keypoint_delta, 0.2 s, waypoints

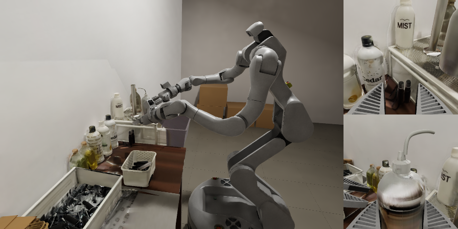R -168 439 1386, -82 34 -47, -50 0 87, 73. L -209 501 1235, -59 46 66, 75 -1 67, 55. Camera 708, 0 34 94, 100 0 0

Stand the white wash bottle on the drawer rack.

R506500534492501510503502502 L486527513491496496504495507
